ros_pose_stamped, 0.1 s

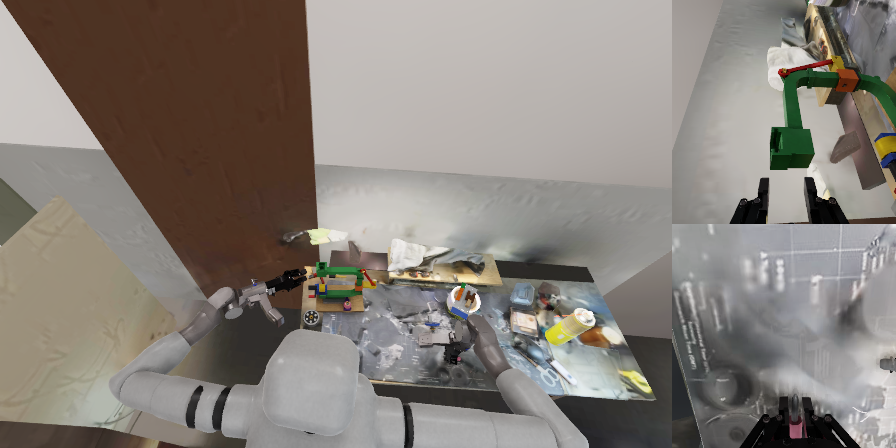R 290 -459 12, 0 -1 -100, 100 -5 0, 12. L 451 104 251, 52 -85 -10, -14 3 -99, 31. Camera -102 -39 1193, 65 4 -76, 8 -100 2
right_pose: {position: {x: 0.2902, y: -0.4591, z: 0.0116}, orientation: {x: 0.724, y: 0.689, z: -0.003, w: 0.001}}
right_gripper: {position: 0.0118}
left_pose: {position: {x: 0.4513, y: 0.1042, z: 0.2508}, orientation: {x: -0.234, y: 0.703, z: -0.655, w: 0.148}}
left_gripper: {position: 0.0315}

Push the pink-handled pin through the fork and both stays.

right_pose: {position: {x: 0.2901, y: -0.4592, z: 0.0094}, orientation: {x: 0.725, y: 0.689, z: -0.003, w: 0.000}}
right_gripper: {position: 0.0000}
left_pose: {position: {x: 0.4512, y: 0.1044, z: 0.2509}, orientation: {x: -0.234, y: 0.703, z: -0.655, w: 0.149}}
